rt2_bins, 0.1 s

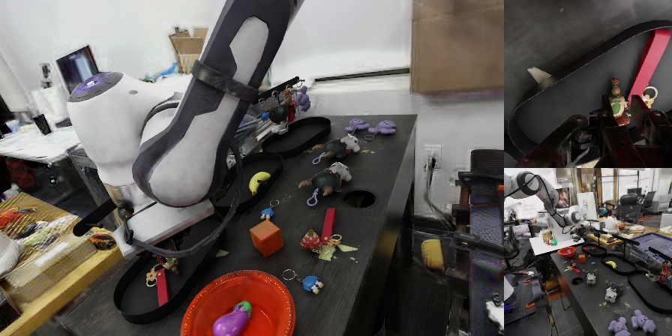R 676 294 78, 22 -11 -97, 47 88 1, 26. Camera 243 539 449, 54 -70 -46, -84 -50 -22

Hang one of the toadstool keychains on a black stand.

0 128 128 128 128 128 128 180
